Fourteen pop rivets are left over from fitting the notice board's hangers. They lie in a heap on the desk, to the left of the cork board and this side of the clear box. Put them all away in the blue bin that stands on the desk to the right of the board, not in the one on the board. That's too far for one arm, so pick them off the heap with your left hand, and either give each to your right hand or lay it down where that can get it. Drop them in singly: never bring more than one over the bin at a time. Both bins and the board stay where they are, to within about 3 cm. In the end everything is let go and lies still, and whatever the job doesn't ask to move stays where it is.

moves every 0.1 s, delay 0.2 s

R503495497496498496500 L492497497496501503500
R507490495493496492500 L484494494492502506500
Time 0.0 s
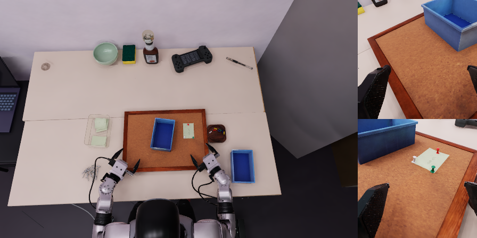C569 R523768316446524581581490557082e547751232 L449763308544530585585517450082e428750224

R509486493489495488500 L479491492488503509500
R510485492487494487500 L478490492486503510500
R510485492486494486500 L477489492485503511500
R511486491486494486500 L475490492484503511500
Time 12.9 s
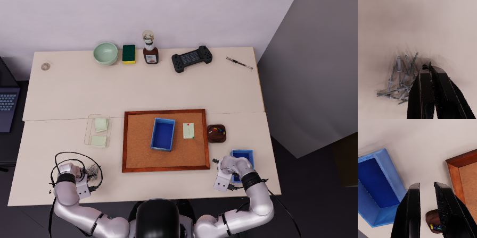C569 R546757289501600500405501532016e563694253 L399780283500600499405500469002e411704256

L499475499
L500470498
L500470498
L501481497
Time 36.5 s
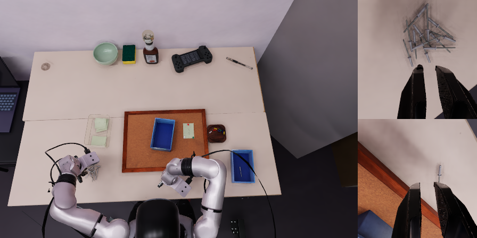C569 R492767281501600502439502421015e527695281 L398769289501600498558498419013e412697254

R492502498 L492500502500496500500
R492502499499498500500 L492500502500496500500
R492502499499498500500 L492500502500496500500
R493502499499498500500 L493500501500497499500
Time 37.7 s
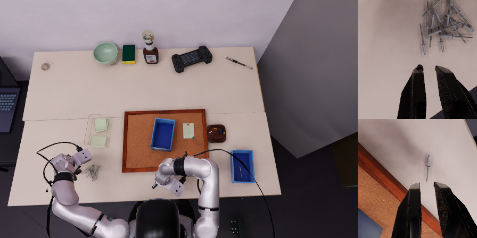C569 R486769279500600500443500418015e521698282 L393769290501600498564498423013e412700256

R503529496 L498525501
R502522499 L498519502
R503517501 L498514502
R502511503 L498508502
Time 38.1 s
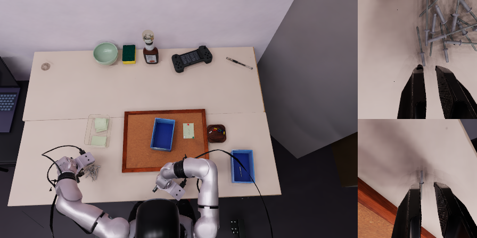C569 R486777276500600499442499419015e521703283 L392778289501600497564497423013e413705259

R502508502 L498505501
R502505501 L499503500
R502505501 L499503499
R502504501501501500484 L499503499500500501487
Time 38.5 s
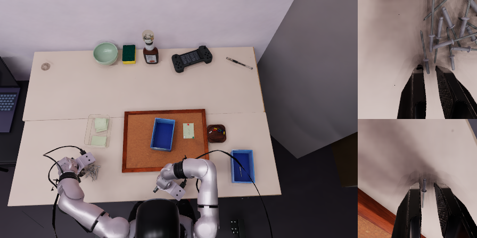C569 R486780276500600499442499419015e520706283 L392780290502600498565498424013e413707259

R502504501501501500484 L499502499500500501487
R504500503 L499499499
R504496503 L499495498
R504485501 L499484497
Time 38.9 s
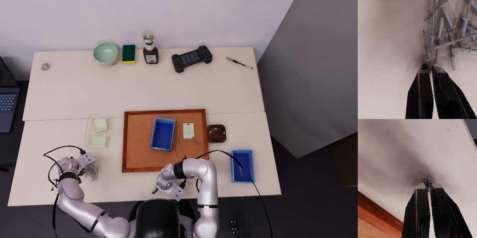C569 R486780276499600499442498419004e521705283 L392780290501600499565498424004e413707259

R502476498 L497474496
R501470497 L497470495
R501469496 L498471494
R501480496 L498483494
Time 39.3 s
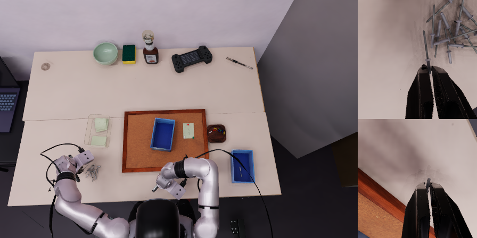C569 R486774278499600502441501420004e522701283 L393773291502600501564500424004e412703258

R501492496 L498494494
R501500497 L498501495
L498500497
L498500497
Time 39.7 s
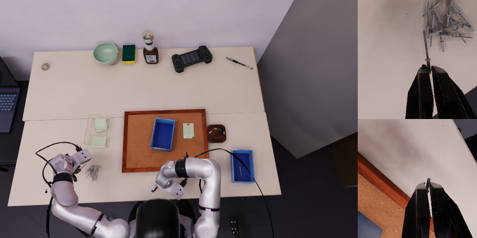C569 R487768277499600501441500419004e523696282 L392767290501600500564499423004e412699256

L498500497
hold
hold
hold
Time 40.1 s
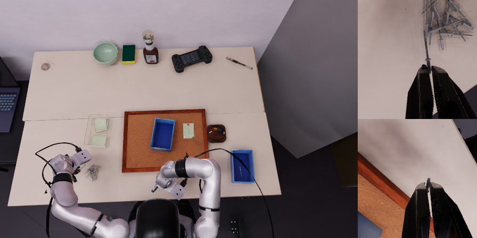C569 R487768277500600501441500419004e523696282 L392768290501600499564499424004e412699255

hold
R513498502500506500496 L514500499500506500497
R525497504500511500496 L528501496500512500497
R535497504499514499496 L538503494499516500497
R538499503499514499496 L541505492499517500497
R538499503499514499496 L541504492499516500497
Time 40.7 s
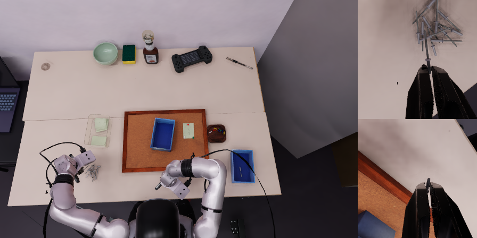C569 R492766279499600501434500425004e529695281 L398767289501600500558499419004e411697253

R538499503499513499496 L541503492499515500497
R538499503500512498496 L542503493499516501497
R538499503499512498496 L541503493500516501497
R538499502499512498496 L543502494500516500497
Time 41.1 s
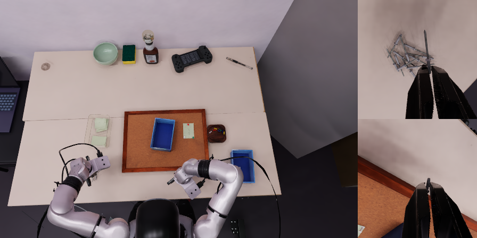C569 R505765281499600501420500440004e542693276 L412768286501600498542498409004e411694252

R539498504499512499496 L544501495500516499497
R538498504500512499496 L544501495500516499497
R538498504499512498496 L544501494500516499497
R539498505499512498496 L545501494500516499497
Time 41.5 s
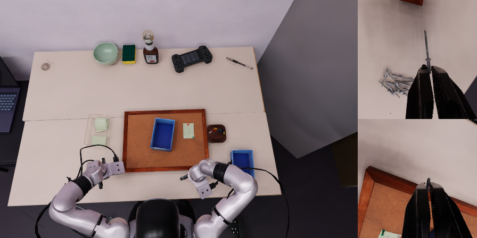C569 R519764283499600501411499455004e552693268 L425769284500600498525498403004e413693255

R539498505499513499496 L544500494500515499497
R540498505499513499496 L544500493500515499497
R539498505499513498496 L543501492500515499497
R539498505499513498496 L543501492500514499497
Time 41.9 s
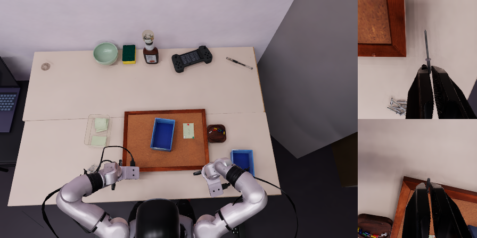C569 R532763285499600500404499471004e559693261 L440769283499600498505498400004e418693262

R540499505500513498496 L542503491499514499497
R541500506500514499496 L542504491499514499497
R540501505499514499496 L541504491499514499497
R541502505499514498496 L541505492499514499497
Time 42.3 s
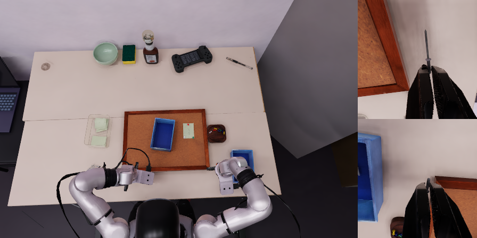C569 R547761287499600501400499490004e562694255 L456770281499600499484498401004e429694272

R542502505499514498496 L541506493500514499497
R542501504499514498496 L541507493500513499497
R541505504499517498496 L538510493500516499497
R539508505499520498496 L536514494499518498497
